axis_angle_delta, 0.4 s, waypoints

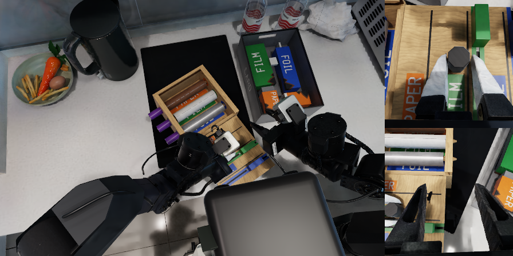R 304 -173 187, 76 31 -57, 37 -93 -1, 44. L 270 -84 110, 28 -73 -62, -93 -36 1, 20. Camera 162 40 743, 29 -7 -96, -24 -97 0

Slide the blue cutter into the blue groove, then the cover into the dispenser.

right position: 0.0 0.0 0.0; rotation: -0.04 0.48 -0.88 0.1; gripper: 4.2
left position: 1.2 0.3 0.2; rotation: -0.51 -0.81 0.29 0.5; gripper: 0.0
